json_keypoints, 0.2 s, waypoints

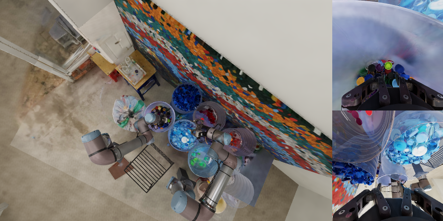R 552 -119 356, -2 78 -63, -100 -5 -3, 59. L 498 88 112, 11 -35 -93, -95 -30 0, 37. Camera 476 56 1569, 8 4 -100, 43 -90 0
{"right": {"points": [554.9, -212.1, 431.3, 591.4, -116.5, 357.2, 512.5, -120.8, 355.0]}, "left": {"points": [485.0, 130.3, 223.5, 471.0, 79.9, 111.9, 525.0, 96.7, 111.8]}}

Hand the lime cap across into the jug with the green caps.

{"right": {"points": [556.4, -200.1, 429.1, 589.5, -102.5, 356.3, 511.6, -109.3, 353.7]}, "left": {"points": [486.8, 123.6, 202.6, 472.8, 73.4, 90.9, 526.8, 90.1, 90.9]}}
